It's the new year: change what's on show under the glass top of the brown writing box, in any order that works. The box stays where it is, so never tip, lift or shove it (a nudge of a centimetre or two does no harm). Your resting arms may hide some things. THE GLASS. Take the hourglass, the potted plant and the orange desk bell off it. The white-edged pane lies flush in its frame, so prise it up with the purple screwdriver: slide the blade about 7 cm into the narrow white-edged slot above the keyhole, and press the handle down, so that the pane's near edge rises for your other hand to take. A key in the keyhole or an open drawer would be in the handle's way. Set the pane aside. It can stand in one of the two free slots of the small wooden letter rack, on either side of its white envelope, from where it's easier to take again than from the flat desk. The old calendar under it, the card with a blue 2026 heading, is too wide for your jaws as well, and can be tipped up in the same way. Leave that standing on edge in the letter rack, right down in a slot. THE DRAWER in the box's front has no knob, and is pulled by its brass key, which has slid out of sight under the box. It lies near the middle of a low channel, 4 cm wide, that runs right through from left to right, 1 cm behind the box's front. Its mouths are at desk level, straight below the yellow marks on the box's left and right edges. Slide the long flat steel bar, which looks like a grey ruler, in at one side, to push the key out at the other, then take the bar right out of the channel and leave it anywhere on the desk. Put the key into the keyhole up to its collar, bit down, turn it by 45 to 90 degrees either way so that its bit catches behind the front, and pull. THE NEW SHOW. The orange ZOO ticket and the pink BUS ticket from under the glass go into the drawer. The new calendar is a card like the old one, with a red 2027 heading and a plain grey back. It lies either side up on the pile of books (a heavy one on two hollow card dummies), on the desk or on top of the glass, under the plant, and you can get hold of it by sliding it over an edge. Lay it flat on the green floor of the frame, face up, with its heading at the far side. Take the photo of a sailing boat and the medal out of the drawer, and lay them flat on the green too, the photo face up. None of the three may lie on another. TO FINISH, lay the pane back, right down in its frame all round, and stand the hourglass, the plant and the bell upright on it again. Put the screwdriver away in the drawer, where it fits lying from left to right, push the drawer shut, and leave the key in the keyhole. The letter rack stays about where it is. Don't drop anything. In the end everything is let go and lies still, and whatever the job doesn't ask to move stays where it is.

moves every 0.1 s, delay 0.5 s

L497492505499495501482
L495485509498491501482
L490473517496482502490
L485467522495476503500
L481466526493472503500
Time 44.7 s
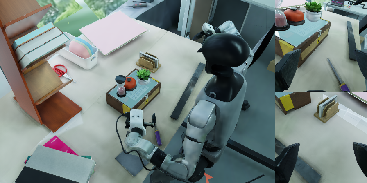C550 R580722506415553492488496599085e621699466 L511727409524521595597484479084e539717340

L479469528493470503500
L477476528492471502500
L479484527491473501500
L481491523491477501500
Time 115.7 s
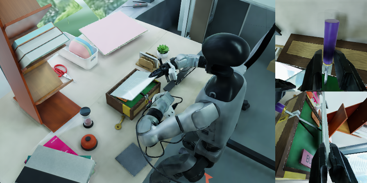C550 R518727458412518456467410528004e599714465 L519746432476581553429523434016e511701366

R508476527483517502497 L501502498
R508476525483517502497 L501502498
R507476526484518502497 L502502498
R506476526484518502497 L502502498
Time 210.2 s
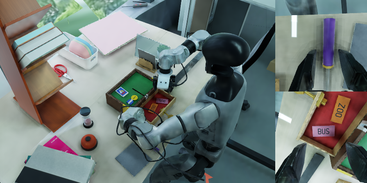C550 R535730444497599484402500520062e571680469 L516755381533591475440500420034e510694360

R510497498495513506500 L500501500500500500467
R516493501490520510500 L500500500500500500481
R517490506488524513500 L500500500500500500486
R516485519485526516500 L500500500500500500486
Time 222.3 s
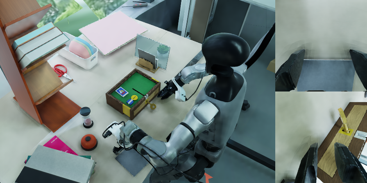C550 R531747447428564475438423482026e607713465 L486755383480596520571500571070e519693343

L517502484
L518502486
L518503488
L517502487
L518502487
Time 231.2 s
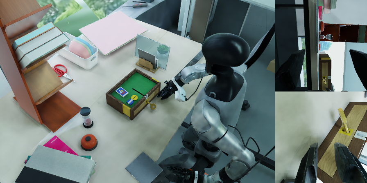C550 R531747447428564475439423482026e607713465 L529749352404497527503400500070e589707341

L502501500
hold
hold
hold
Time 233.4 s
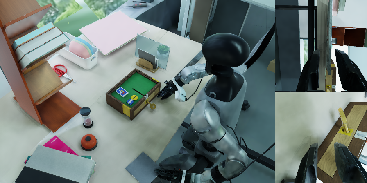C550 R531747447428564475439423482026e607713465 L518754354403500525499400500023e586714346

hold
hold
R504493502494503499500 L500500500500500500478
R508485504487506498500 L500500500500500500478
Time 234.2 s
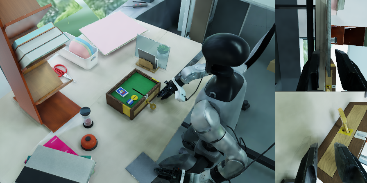C550 R531747447427564475438423482026e608712465 L517753355403499526501400500016e586714346

R499472522469516496500
R496475526470516495500
R493478528470516495500 L501491500
R491478529470517495500 L501481500
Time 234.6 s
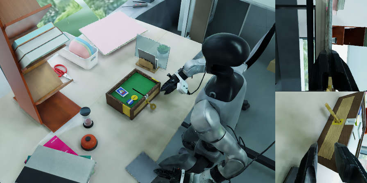C550 R536739451427560468434426513026e612709466 L518753355403499525501400499003e587715347

R494486519479512497500e495502501 L500482500e510491503
R493487520479512496500 L496476508494502507498e508495506
R495491514487507498500e494501501 L496483507493502507498e504497503
R492488520482510497500 L496476513487505511498
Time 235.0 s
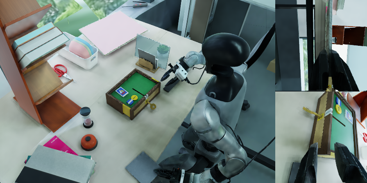C550 R535732457424552462436441549026e613707466 L518753355403500526500400500004e588714348

R495492513487507498500e494500502 L497484508491503507498e503496500
R492488518481510497500 L496478516486505512498
R495492512487507498500e494499502 L497485511489504509498e501499501
R492488517482510497500 L496480517484505514498
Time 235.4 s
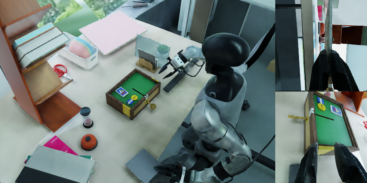C550 R533728463420546461442458570026e611708467 L517746357404497528505400504004e591712349

R492488518480511496500 L495477522480507517498
R493489515484509497500e492499503 L496480518484505514498e499501501
R495490513484509497500 L496479520483506515498
R495490511486508497500 L495478524481507518498
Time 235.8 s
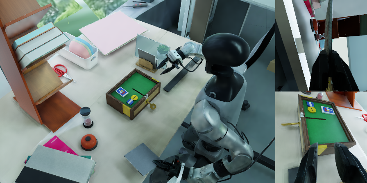C550 R531726466419542460446471579026e608708468 L516741360406492533514402515004e592711349

R495489512485508497500 L494475530476508522498
R497493509491506499500e496498502 L496483521484506516498e496505500
R499495506495503500500 L497483521483505516498
R499495503 L496482525481506518498
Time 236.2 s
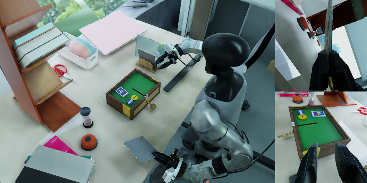C550 R529723470416538461455491589026e605707469 L515734367411484543532411533004e591712350

R499496502 L496478533477508523498
R499496502 L496479534475509525498
R499496502 L497481534475508525498
R500496502 L496483534475508525498
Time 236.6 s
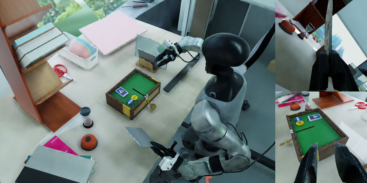C550 R528721472415536462461503592026e603707469 L514728375418477553551427547004e590713350

R500497501 L497485535476507525498
L497486535476507526498
L497488536476507526498
L497490536476507526498
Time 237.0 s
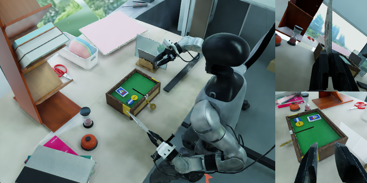C550 R528721472415536463461504592026e603707470 L512722385431474567570456556004e586716349

L497493537476506525498
L496495537476505525498
L496497538477505525498
L496498538477505525498
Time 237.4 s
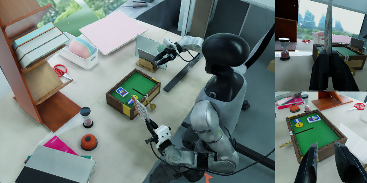C550 R527720472414535463462504592026e603707470 L512718398446477581584495554004e580721349

L496500538477505525498
L496501539477505525498
L495503539477505525498
L495505540477505525498
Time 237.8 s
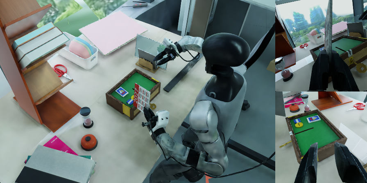C550 R527720472414535463462504592026e603707470 L511717412461490592583540540004e569726349

L494507540478504525498
L493510540478504524498
L493512537479503522498
L493510534481502521498
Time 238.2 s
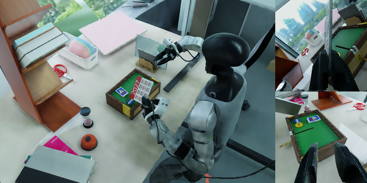C550 R527720472414535463462504592026e603707470 L510718424469504595571567520004e559729352

L494508527485501517498
L494504522488501514498
L495499514494501508498
L496494508499500504498
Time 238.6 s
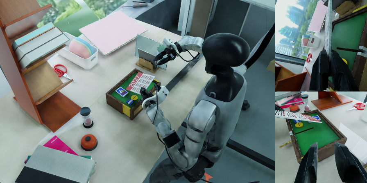C550 R527720472414535463462504592026e603707470 L509722438473522594549587494004e545730359

L497491504502499502498
L497489504503499503498
L497489504503499503498
L497488504503499502498
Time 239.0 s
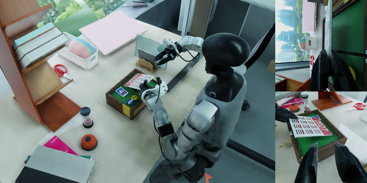C550 R527720472414535463462504592026e603707470 L507727446471535589532591474004e538729366

L497490503503499502498
L498493501
L498496500
L499497500
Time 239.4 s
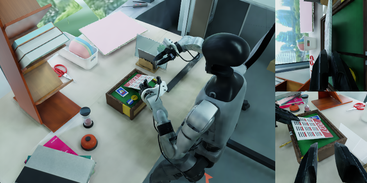C550 R527720472414535463462504592026e603707470 L507728447471537588531591472004e537729367

hold
hold
hold
hold
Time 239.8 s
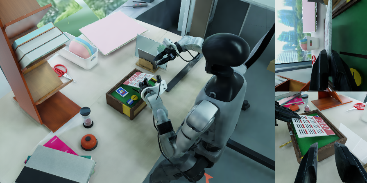C550 R527720472414535463462504592026e603707470 L507726448470535589530592474004e537729368

L500505503
L499510505501500499498
L500512504
L501512503
L502512501
L502513501
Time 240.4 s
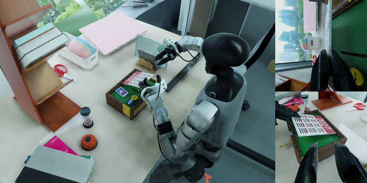C550 R527720472414535463462504592026e603707470 L506725448470534589529592475004e537729368

L502510501
L500508503
L499508504
L499507505
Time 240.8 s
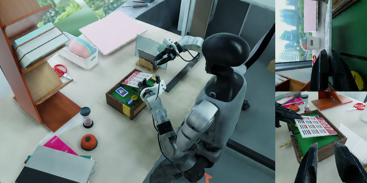C550 R527720472414535463462504592026e603707470 L506727449469532589529593477004e537729368

L500505504
L501503502
L502502501
L502502501
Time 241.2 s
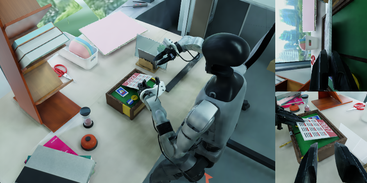C550 R527720472414535463462504592026e603707470 L505730450469533589530592476004e538729368

L502502501
L502502501
L502502501
L501502501
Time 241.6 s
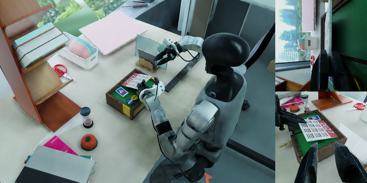C550 R527720472414535463462504592026e603707470 L505731450469533589530592476004e537729368

L499499501496501495532
L498497502492501490532
L499499500489500485523
L500503497488499483505
L502507496487499482500
L502508496487499482500
L503511494486499482500
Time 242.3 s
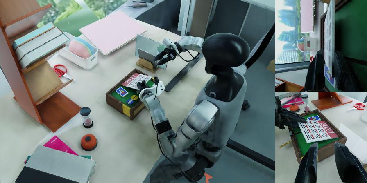C550 R527720472414535463462504592026e603707470 L505731451471536589531591473021e536729370

L505513492486499482500
L507512492487499484500
L507511492488499485500
L509505491493499490500
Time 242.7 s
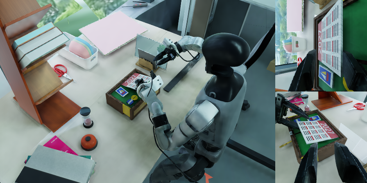C550 R527720472414535463462504592026e603707470 L505731451479553582547579461034e532727375

L511500490496500495500e494497493
L511488491e491495492
L510482492
L509478496
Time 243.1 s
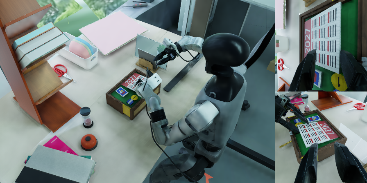C550 R527720472414535463462504592026e603707470 L508735448491570571562560449034e529725379

L506481495
L501489496e488491496
L499495497e490492495
L500500498
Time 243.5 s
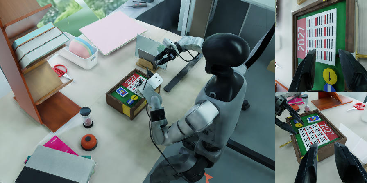C550 R527720472414535463462504592026e603707470 L511732446494572569564556447034e527723378

hold
hold
L498499499
L498499499
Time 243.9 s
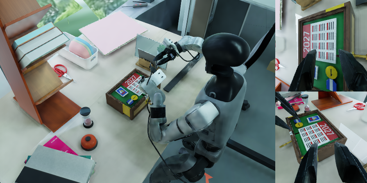C550 R527720472414535463462504592026e603707470 L512727444493573568563556447034e524721379

hold
hold
hold
hold
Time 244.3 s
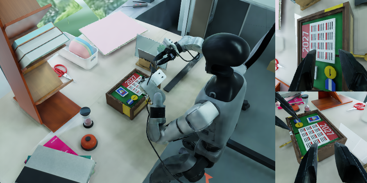C550 R527720472414535463462504592026e603707470 L513727445495572569564555447034e523720378

hold
R506497507499507498500
R513494515498514497500
R523488525496523494500
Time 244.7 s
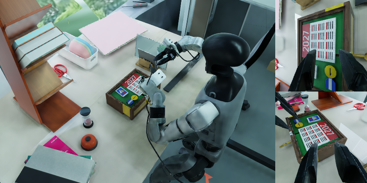C550 R527720472414535463462504592026e604706470 L512727444494572569564555447034e523720378

R529484530495528493500
R533481532494532493500
R534483532494533493500
R531488531493534492500
R530492532493534491500
R523503527493531491500
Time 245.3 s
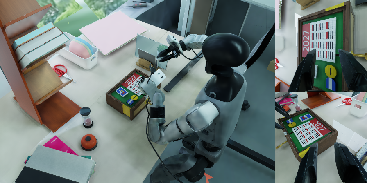C550 R533717478410539479480508598026e609705469 L512727444494572569564555447034e523720378

R517509524493528492500
R511515519494523493500
R507516515494518493500e499498501
R504512509496510495500e504495501
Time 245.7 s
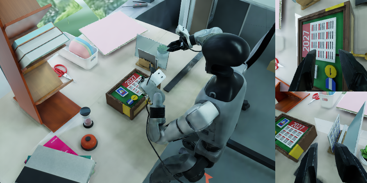C550 R544711489414548517527514595026e614703468 L512727444494572569564555447034e523720378

R501509503497504497500
R501509500497501498500
R502507500
R502507500
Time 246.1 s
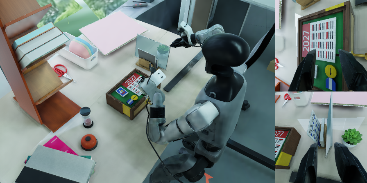C550 R547712495424554536552517584026e611705469 L512727444494572569564555447034e523720378

R502506500
R502505500
R502503500
hold
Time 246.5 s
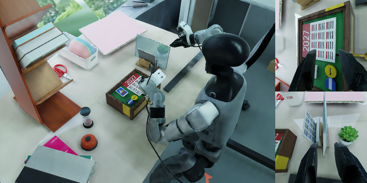C550 R547713496427556539557517581026e611703469 L512727444494572569564555447034e523720378

hold
hold
hold
R496505504499500501500
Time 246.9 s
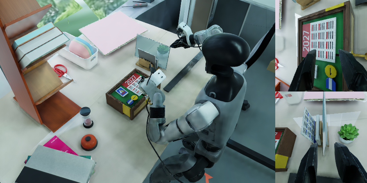C550 R547714496428558539557517580026e612703469 L512727444494572569564555447034e523720378

R491510507498500502500
R488512510
R487510509
R486509508
R486509508
R486509507
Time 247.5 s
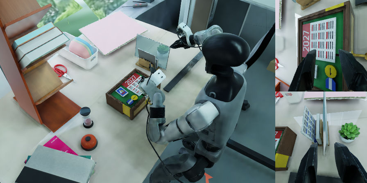C550 R547715496428558537557519580026e611704469 L512727444494572569564555447034e523720378

R486508507
R486508507
R486508508
R486508507
